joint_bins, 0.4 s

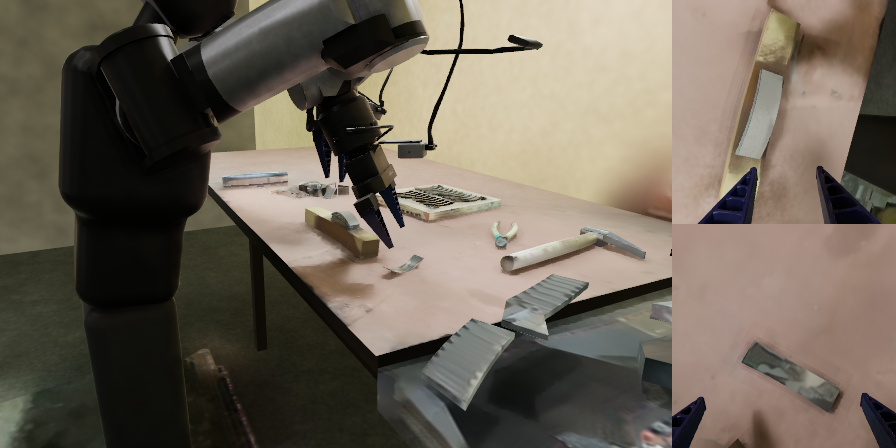R joints 61 -153 -85 -127 -86 85 44, 364 -210 69, 36 -34 -87, -73 -68 -4, 103. L joints 67 167 94 -80 138 76 112, 358 -4 131, -22 -44 -87, -90 -24 36, 41. Camera -108 -840 328, 47 83 -30, 87 -49 0

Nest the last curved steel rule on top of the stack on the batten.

129 105 131 158 112 140 158 255 140 120 131 140 150 135 119 102
